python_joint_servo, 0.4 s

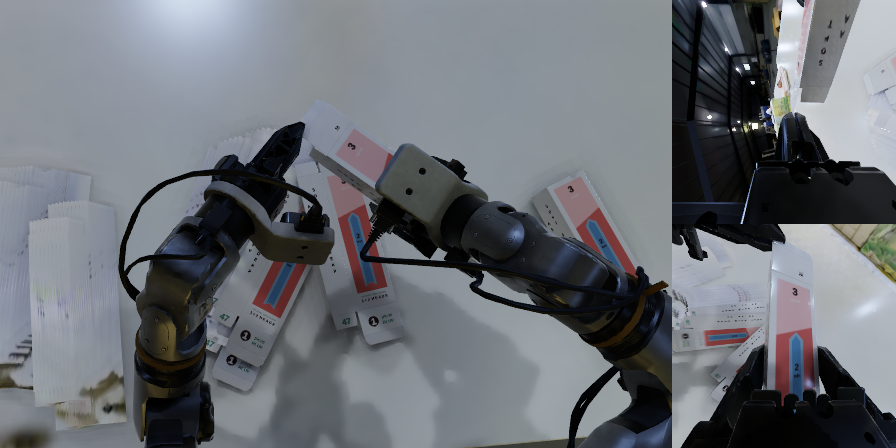R joints -69 -58 33 -18 78 68 0, 336 -51 151, 54 50 -68, 79 -59 19, 51. L joints -43 16 1 -20 57 -12 -69, 376 43 195, 80 -54 -25, -18 19 -97, 1. Camera 102 13 916, 25 -1 -97, -3 -100 0
right.servo_j([-1.206, -1.007, 0.579, -0.317, 1.362, 1.185, 0.000])
right.gripper.move(0.051)
left.servo_j([-0.742, 0.284, 0.018, -0.344, 0.993, -0.211, -1.213])
left.gripper.move(0.001)

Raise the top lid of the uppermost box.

right.servo_j([-1.250, -0.964, 0.584, -0.282, 1.386, 1.217, -0.036])
right.gripper.move(0.039)
left.servo_j([-0.772, 0.167, 0.087, -0.372, 0.985, 0.029, -1.324])
left.gripper.move(0.000)
